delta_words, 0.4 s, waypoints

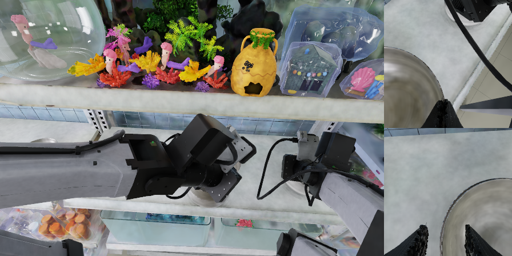R 311 479 359, 11 68 73, 99 0 -14, 34. L 103 392 259, 65 66 38, 53 -3 -85, 4. Camera 555, 1 68 73, 100 -2 0

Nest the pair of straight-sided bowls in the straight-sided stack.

R right 0 close 1 L left 7 down 16 tipnear 1 ccw 1 tipleft 2 close 4
